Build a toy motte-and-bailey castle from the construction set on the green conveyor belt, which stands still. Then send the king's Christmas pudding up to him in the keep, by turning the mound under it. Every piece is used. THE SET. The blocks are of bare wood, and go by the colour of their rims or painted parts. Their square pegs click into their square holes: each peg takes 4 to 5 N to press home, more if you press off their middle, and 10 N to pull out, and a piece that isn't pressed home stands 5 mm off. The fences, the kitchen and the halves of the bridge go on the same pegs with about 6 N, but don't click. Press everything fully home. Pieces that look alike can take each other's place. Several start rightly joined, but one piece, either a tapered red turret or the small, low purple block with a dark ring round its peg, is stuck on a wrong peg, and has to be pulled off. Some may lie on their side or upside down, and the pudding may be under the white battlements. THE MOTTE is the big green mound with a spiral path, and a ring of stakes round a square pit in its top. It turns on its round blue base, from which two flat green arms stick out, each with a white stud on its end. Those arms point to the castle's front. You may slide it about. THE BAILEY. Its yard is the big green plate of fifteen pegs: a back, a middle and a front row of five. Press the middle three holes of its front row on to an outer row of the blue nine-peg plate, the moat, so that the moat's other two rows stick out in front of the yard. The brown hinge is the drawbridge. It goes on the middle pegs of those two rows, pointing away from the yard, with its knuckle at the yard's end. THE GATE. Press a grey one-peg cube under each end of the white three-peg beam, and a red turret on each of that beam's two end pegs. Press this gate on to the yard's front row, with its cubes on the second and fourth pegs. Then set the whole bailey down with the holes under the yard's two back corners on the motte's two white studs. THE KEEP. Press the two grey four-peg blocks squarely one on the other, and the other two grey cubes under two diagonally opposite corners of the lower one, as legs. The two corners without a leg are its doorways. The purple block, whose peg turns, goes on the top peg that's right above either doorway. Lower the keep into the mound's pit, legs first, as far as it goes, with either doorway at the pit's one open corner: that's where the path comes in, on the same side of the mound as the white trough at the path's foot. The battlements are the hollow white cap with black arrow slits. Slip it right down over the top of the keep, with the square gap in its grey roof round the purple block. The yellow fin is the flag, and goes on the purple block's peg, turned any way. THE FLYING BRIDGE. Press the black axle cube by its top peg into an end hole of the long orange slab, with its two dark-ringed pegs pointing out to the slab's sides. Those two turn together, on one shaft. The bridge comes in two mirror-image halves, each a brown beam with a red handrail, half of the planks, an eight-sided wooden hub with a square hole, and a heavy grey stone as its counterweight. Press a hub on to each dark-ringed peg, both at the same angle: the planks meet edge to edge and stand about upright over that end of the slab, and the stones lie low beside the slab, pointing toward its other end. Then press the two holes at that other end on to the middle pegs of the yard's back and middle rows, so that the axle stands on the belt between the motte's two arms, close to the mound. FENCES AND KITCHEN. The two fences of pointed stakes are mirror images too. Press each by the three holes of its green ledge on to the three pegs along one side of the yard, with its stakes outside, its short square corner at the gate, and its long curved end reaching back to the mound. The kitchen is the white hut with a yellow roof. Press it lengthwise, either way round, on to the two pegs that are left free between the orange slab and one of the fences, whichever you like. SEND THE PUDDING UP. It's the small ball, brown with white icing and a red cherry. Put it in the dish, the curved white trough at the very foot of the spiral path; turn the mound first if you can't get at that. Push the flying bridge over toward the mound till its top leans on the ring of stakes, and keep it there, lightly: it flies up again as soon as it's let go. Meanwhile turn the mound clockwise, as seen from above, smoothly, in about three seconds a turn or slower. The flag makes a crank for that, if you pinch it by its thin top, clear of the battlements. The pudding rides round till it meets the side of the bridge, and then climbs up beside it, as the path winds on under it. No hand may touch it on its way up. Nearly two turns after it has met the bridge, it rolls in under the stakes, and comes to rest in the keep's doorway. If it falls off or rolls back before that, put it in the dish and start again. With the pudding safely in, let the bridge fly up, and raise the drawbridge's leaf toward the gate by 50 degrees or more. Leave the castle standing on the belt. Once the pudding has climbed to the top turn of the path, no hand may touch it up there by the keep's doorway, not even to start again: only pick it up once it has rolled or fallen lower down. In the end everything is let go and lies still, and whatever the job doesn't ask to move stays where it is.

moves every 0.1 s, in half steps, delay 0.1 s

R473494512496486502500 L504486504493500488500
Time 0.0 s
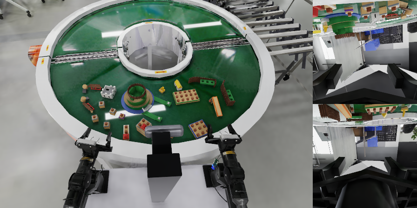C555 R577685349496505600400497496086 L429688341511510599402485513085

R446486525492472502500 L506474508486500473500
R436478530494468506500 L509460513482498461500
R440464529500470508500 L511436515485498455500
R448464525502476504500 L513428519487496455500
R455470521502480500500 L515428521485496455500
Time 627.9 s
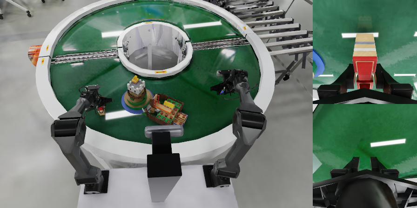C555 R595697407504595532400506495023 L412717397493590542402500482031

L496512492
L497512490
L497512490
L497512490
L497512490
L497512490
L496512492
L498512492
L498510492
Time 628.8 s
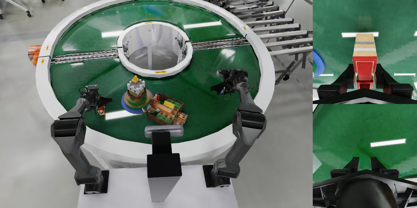C555 R595697407504595532400506495023 L412717397493590543402500482031

L500510492
L500510492
L500512492
L498512492
L498510492
L500510492
L500512492
L499508486
L497506482494498500490
L499506482494498500490
L499506484494498498490
L499506484494498500490
L497506484494500500490
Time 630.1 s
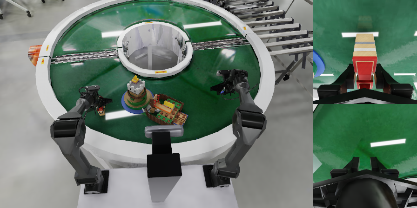C555 R595697407504595532400506495023 L412717396493590543402500482031

L501506484494498500490
L505504486
L506498496
L508498496
L506498500
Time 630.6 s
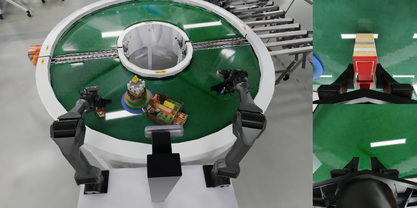C555 R595697407504595532400506495023 L411718395492591541402500481031

L504498504
L500496506
L498496508
L494496506
L492496502
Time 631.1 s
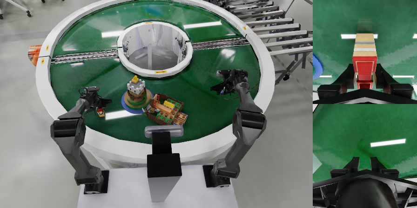C555 R595697407504595532400506495023 L411718395492591540402500481031

L494496498
L498496494
L503496490
L505498488
L509498490
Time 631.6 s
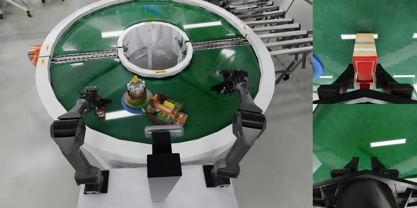C555 R595697407504595532400506495023 L411718395492591540402500482031

L508498494
L506498500
L504498504
L504514492490500497490
L503532482480500497490
